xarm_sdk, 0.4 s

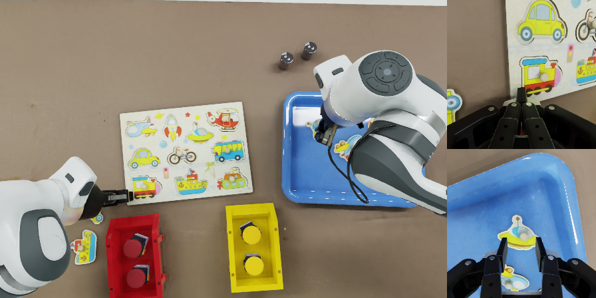R 602 -248 42, 0 -1 -100, 93 -37 1, 39. L 429 207 19, 7 -45 -89, 9 -89 45, 1. Camera 423 -11 867, 14 0 -99, 0 -100 1
right.set_servo_cartesian([601.6, -247.6, 41.6, 179.7, 0.3, 68.5])
right.set_gripper_position(375)
left.set_servo_cartesian([429.0, 206.8, 19.3, 153.1, -1.2, 6.2])
left.set_gripper_position(5)

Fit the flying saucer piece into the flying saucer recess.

right.set_servo_cartesian([606.5, -249.2, 40.1, 179.9, 0.3, 67.9])
right.set_gripper_position(371)
left.set_servo_cartesian([426.0, 209.5, 0.5, 154.8, 0.1, 5.8])
